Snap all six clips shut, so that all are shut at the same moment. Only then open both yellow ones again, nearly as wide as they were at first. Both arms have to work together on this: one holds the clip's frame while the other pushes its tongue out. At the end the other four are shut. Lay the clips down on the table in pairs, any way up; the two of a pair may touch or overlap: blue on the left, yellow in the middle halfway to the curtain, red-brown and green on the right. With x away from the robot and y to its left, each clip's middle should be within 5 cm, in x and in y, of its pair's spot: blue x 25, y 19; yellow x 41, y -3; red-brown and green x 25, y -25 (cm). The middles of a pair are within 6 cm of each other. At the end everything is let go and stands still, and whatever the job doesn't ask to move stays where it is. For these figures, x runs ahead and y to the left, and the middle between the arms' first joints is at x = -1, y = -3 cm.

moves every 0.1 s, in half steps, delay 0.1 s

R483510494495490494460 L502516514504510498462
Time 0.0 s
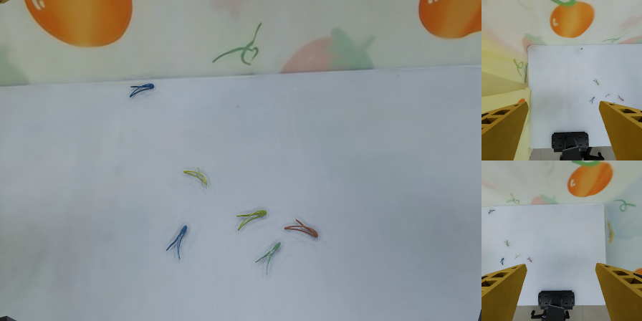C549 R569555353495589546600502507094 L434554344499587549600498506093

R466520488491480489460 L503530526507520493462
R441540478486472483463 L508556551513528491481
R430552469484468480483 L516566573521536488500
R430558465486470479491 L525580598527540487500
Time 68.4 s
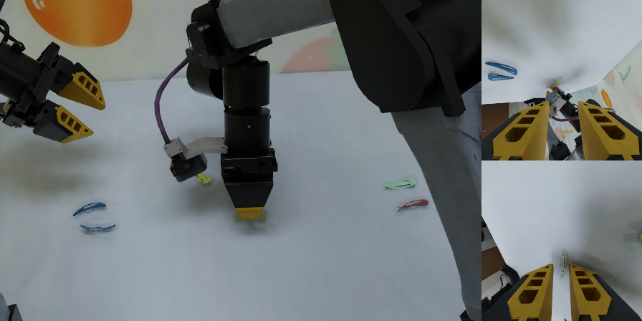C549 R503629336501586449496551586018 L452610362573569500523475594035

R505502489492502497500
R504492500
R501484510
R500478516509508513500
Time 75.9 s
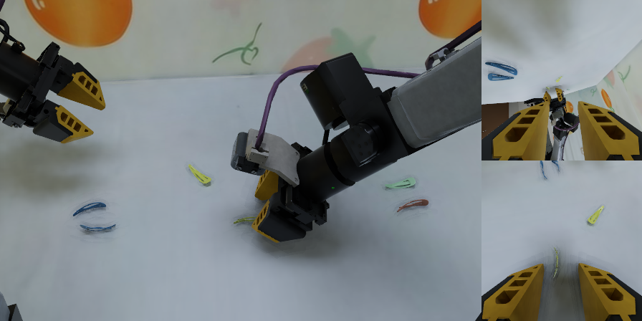C549 R505628338435575505510502600044 L452610362573569500523475594035

R488510517
R492510515
R492506515
R493506513
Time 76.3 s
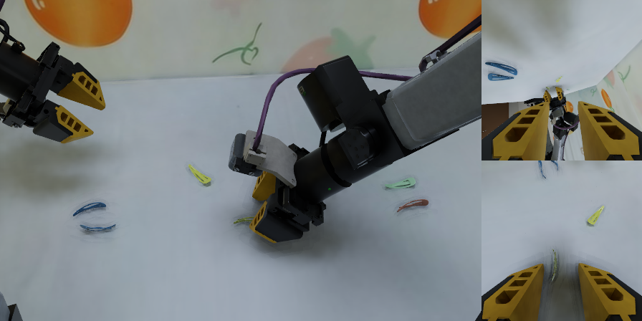C549 R504629338434575506510501600044 L452610362573569500523475594035

R493508513500500500495
R493508511500502500495
R495506509500502500494
R497502506500500500494
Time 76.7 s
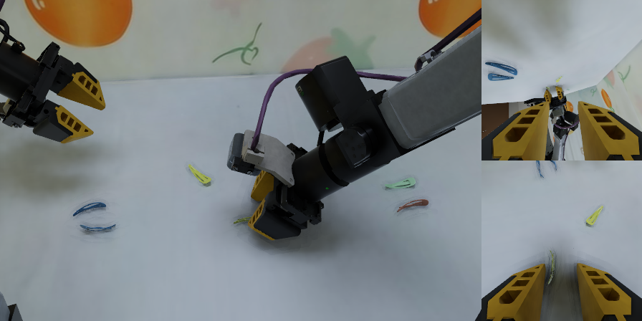C549 R504630339434575506510501599039 L452610362573569500523475594035

R498500504500500500494
R500500502500500500494
R502502498500500500494
R502502498500500500494
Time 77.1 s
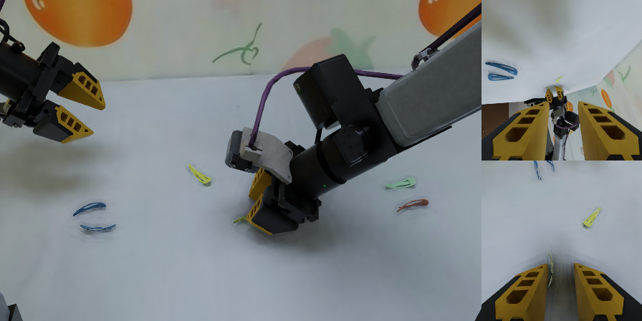C549 R503629340434575506510501599029 L452610362573569500523475594035

R502502498500500498494
R502502496498500498494
R502502496498500498494
R502502496498500500494
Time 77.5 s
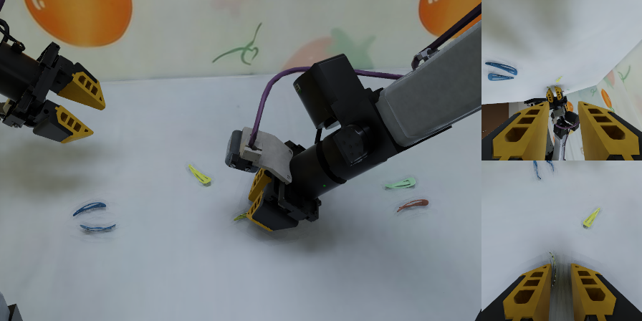C549 R503629340434575506510500599022 L452610362573569500523475594035

R502502496498500500494
R502502496498500500494
R502502496498500500494
R502502496
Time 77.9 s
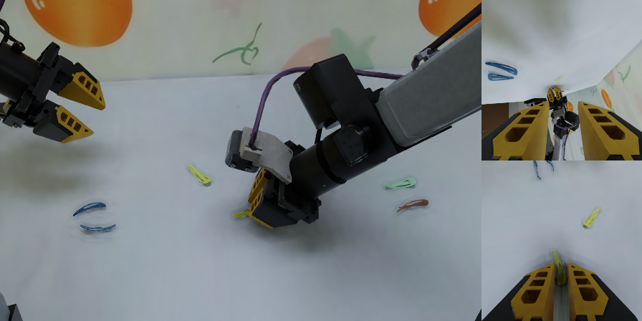C549 R503629340434575506510500599013 L452610362573569500523475594035

R502502496
R502502496
R502502496
R502502496
R502502496
R502502496
R502502496
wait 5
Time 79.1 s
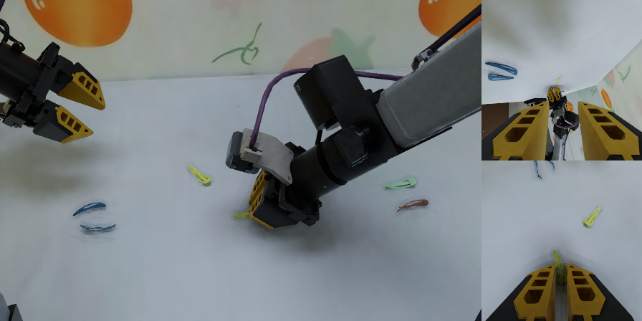C549 R503630340434575506510501599011 L452610362573569500523475594035

R500500500500500500511
R500498500500500500511
R500500500500500500507
hold
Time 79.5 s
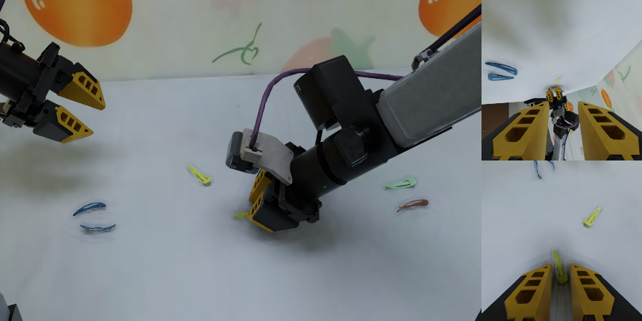C549 R503630340434575506510501599021 L452610362573569500523475594035

hold
hold
R500498500500500500512
R500496500500500500512
R504494500500490500506
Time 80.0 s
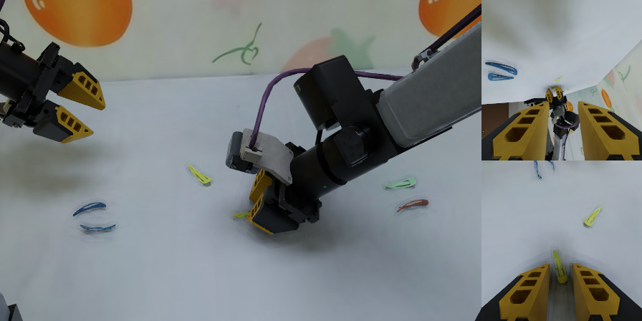C549 R503630340434575506510501599033 L452610362573569500523475594035

R508492499500478500500
R512492499500464500500
R517492506502454500500
R516496500502454500500
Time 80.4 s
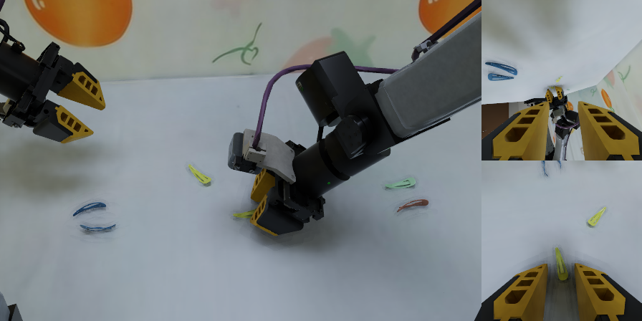C549 R505629341434575499499501600033 L452610362573569500523475594035

R517500490500456500500
R512504483498468500500
R508506485496480502500
R505506489498488502500
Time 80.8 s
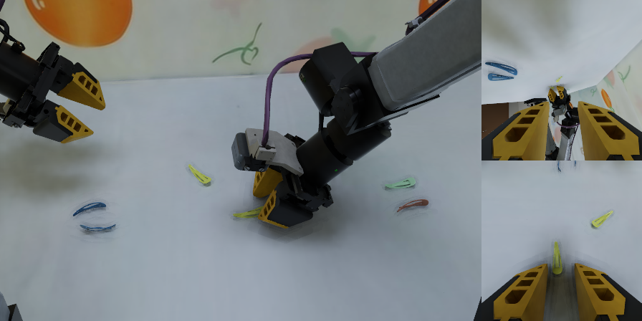C549 R506630341435576490485500599033 L452610362573569500523475594035

R502506498498492502500
R502506498
R504504500
R504504502
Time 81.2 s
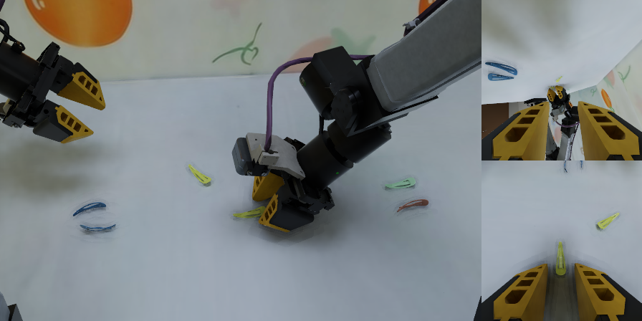C549 R506631340434574488481500598033 L452610362573569500523475594035

R504504502
R504504502
R506504501
R506504501
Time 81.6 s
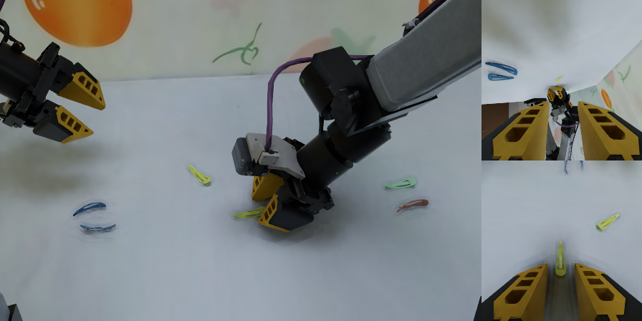C549 R506631340434574487481500598033 L452610362573569500523475594035

R506504499
R506504499
R506504499
R506504499
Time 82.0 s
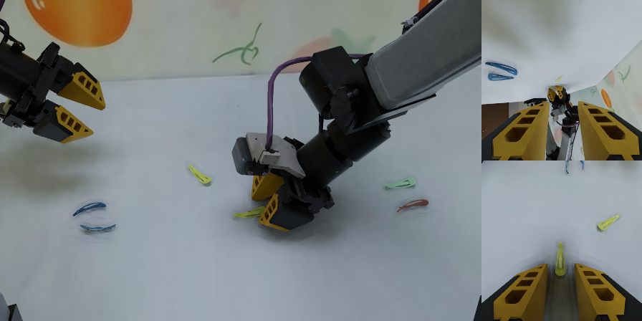C549 R506630340434574486479500598033 L452610362573569500523475594035

R506504499
R504504500
R504504500
R504504500
R504504500
R504504500
R504504500
R504504500
R502504500
R502504498
R502504498
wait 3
R502502498500500498467
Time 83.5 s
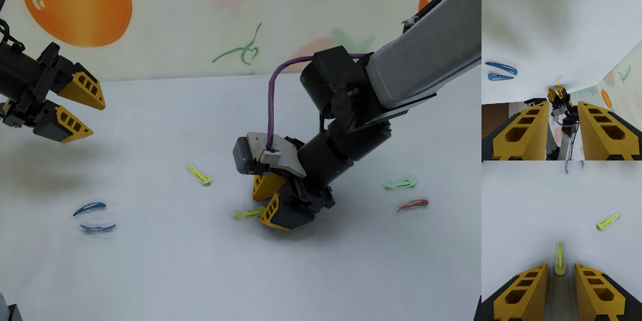C549 R506630340434574486480500598033 L452610362573569500523475594035

R502504498500500498467
R502504496498500498486
R500502496498500500488
R500502496498500500488
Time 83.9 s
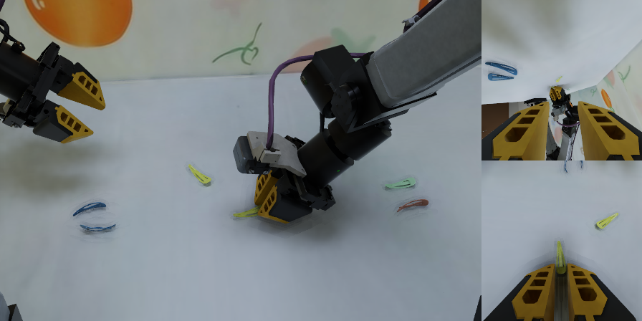C549 R506631341434574487480500598013 L452610362573569500523475594035

R500502496498500500488
R502502496
R500502496
R500484502
R499466508
R494444541500514498490 L519500504
R486422574502528500490 L539500508
R474412611507538505490 L572500516
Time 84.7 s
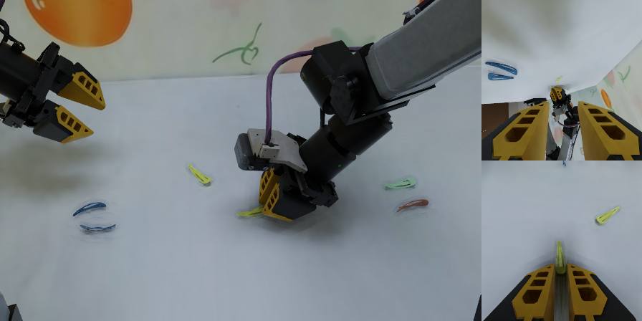C549 R508629343439578487485505599013 L452610362573569500523476595035

R468410630509544509490 L603496523
R468420630507546513490 L618490529506498499500
R469438624505548513490 L617480538510494497500
R472452598504542514490 L613476540512490497500
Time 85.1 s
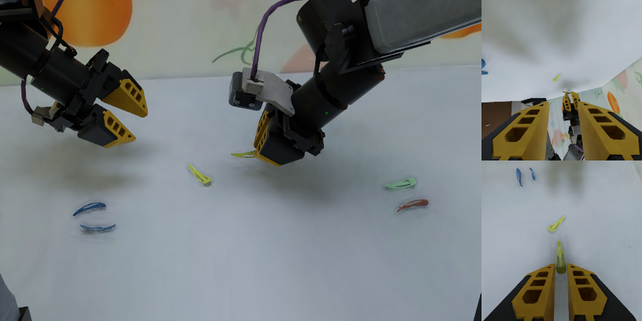C549 R505620361439579503508503600013 L470613363571570494527481594035

R473454581505534513490 L613478542512490497500
R473450563512522517490 L615482536511490495500
R472450553516512518490 L615482536511492495500
R473452543518504518490 L592482528511492495500
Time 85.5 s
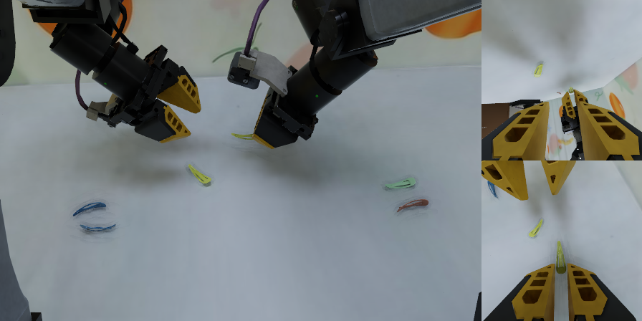C549 R505620366442581507523508597013 L488614365570571494526482595035

R472452539520500518490 L569480527513492495500
R472452539520500518490 L537480522511492495500
R472452539520498518490 L518478520511494495500
R474454535520498516490 L508476519513496495500
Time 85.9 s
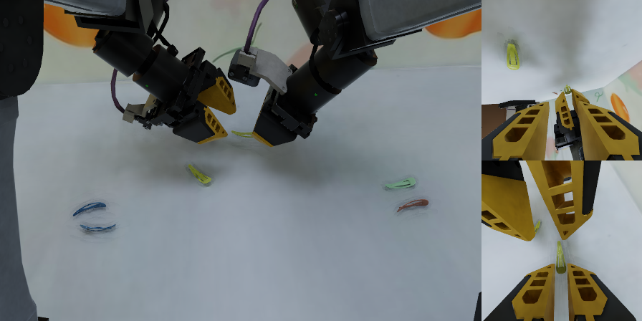C549 R505620368441580510525507597013 L495615366571571495524482595035

R477460527516496514490 L508476515513498495500
R482470516511496513490 L507476513513498495500
R487478507507498509490 L507476511513500495500
R492484503505498506490 L507476509511500495500
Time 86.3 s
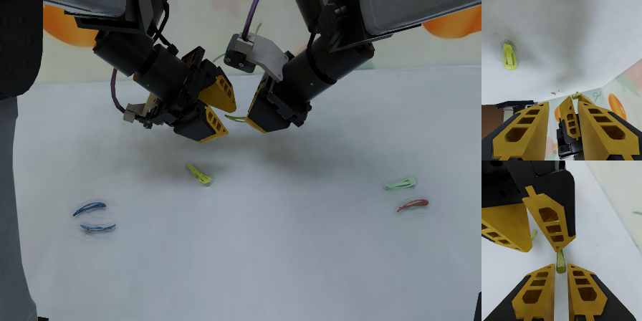C549 R502616371437576514524502597013 L496615367571570498523480595035

R496488500 L507480507510500497500
R500492498 L504488504
R500492498
R500492498
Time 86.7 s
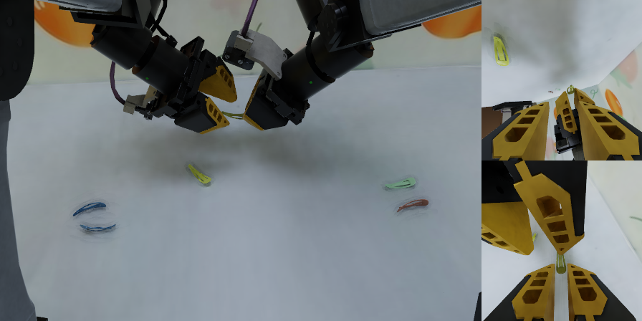C549 R502616372436575514523502597013 L496612369572569501522476594035

R500494498
hold
hold
R502504498
